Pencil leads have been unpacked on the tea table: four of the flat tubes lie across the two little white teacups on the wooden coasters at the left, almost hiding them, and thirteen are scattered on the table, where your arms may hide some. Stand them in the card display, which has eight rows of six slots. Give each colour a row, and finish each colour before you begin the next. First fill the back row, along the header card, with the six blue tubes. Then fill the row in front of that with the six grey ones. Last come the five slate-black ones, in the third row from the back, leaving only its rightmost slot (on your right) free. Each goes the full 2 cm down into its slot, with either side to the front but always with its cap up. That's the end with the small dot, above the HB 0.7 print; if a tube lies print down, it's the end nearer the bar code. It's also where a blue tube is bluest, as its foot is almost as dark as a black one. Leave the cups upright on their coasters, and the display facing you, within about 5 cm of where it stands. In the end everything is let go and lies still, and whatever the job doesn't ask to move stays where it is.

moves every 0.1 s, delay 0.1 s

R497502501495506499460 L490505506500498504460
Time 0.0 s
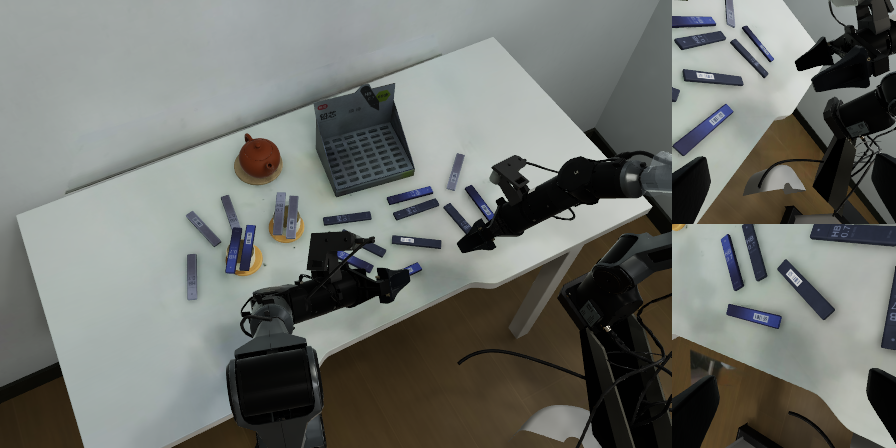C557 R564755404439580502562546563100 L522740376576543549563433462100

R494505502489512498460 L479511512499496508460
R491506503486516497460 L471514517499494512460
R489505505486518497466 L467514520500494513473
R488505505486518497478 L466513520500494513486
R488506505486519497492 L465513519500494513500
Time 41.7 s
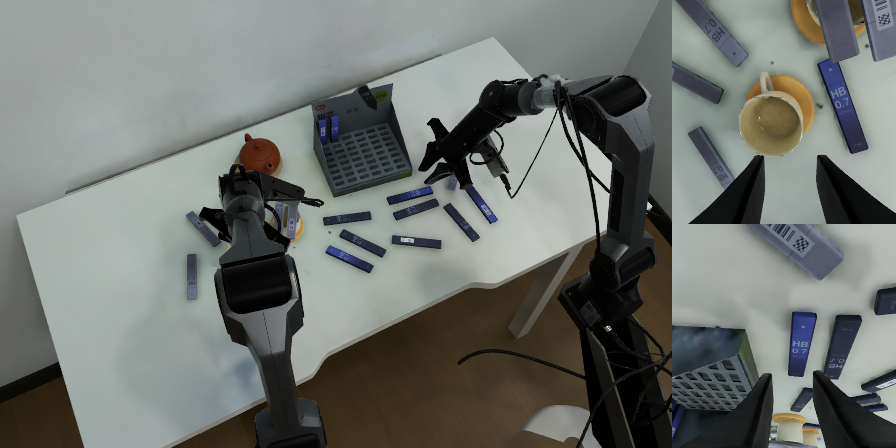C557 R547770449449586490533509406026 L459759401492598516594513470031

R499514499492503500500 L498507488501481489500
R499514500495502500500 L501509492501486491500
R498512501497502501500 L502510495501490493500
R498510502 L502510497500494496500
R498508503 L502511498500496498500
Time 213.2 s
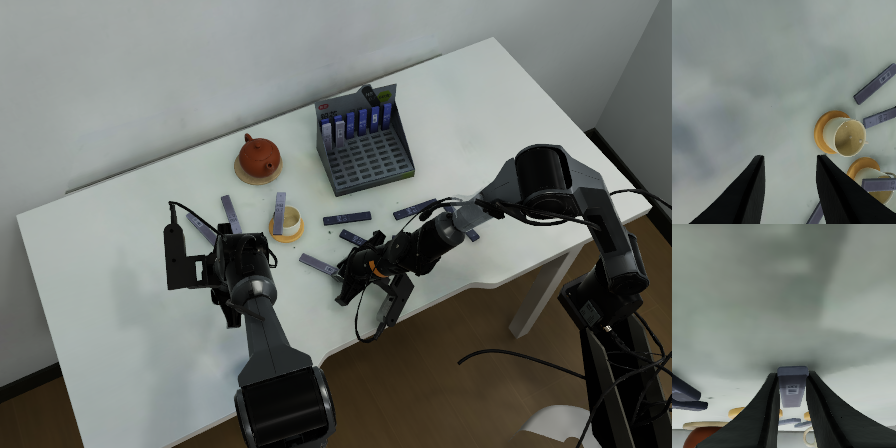C557 R502780398448580528453500411017 L454742373472592528487468594031

hold
hold
hold
R501492500
R501482500
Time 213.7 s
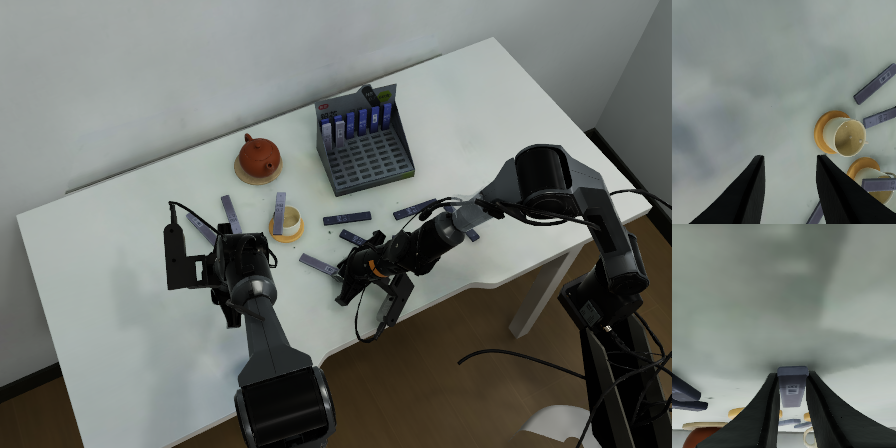C557 R502780398448581528454500411017 L454742373472592528487468594031

R501476500496503502490
R499470501492506505490
R498469502488510508490
R498471502485513510490
R500473503483514511490
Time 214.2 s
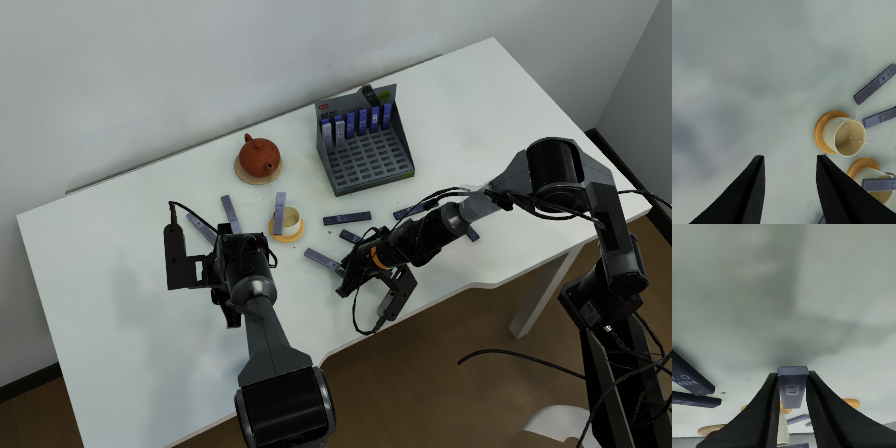C557 R504776399450583524446492416017 L454742373472592528487468594031

R501474503482515512490
R500473505482515512490
R500473505482515513490
R498473507483515513490
R497473508483515513490
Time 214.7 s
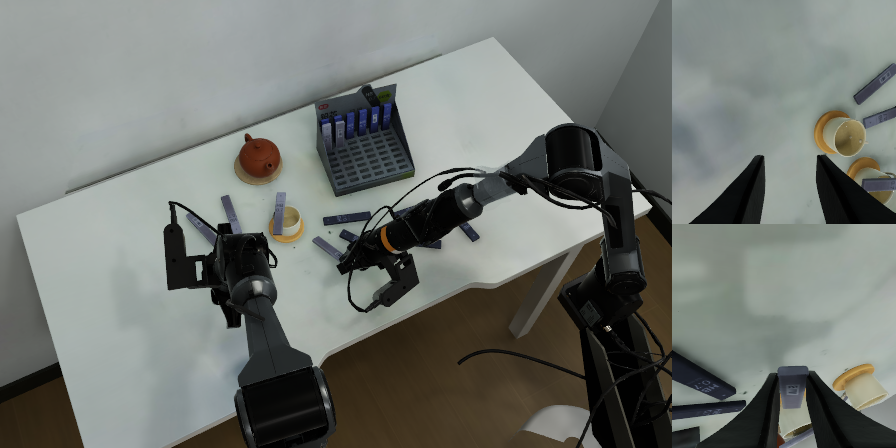C557 R506771401445582516432467434017 L454742373472592528487468594031

R496473510483516514490
R495473511483516514490
R494473512483516514490
R494473513484516515490
R494473514484516515490
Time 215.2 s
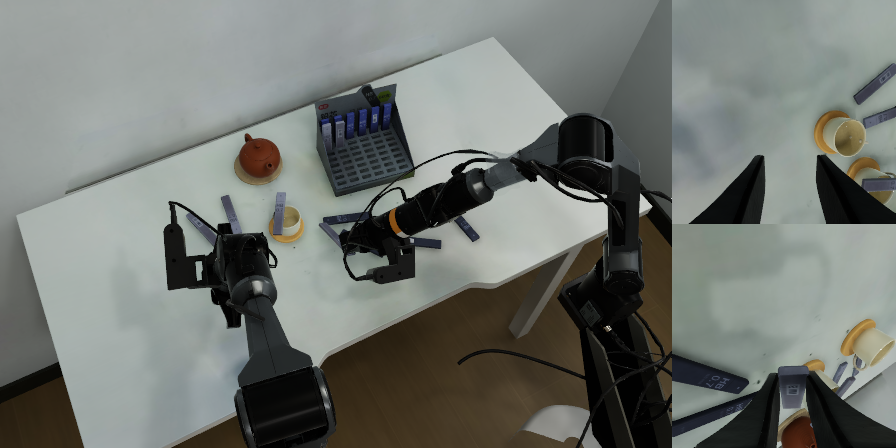C557 R506766405437577511426446460017 L454742373472592528487468594031

R494473514484516515490
R494473514484516515490
R494473515484516516490
R494474515485516516490
R494474516485516516490
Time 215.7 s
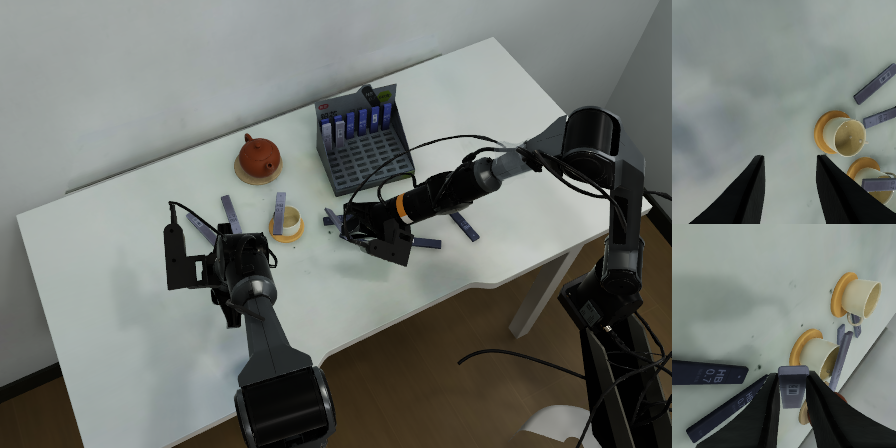C557 R506762411429570511430430491017 L454742373472592528487468594031

R495473516485517516490
R495473516486517517490
R495473517486517517490
R496473517486517517490
R496474518486516517490
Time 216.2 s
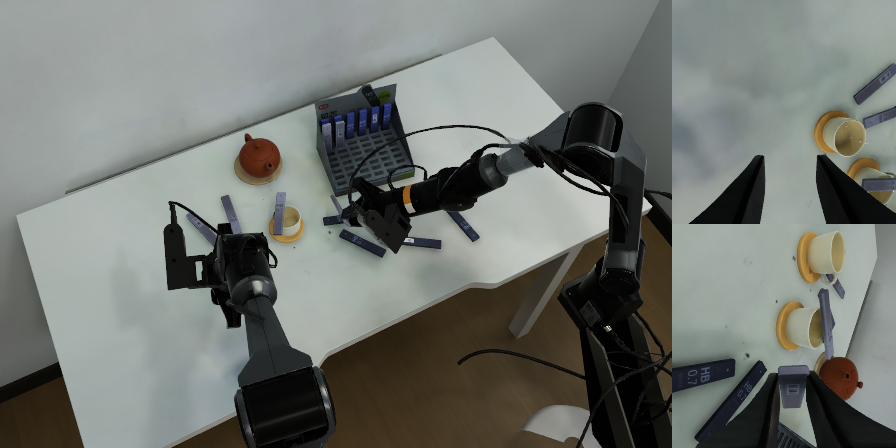C557 R506759418422560516443421522017 L454742373472592528487468594031

R497475518487516517490
R497477512491511513490
R497479511492511512490
R497481510492510512490
R497481511492510512490
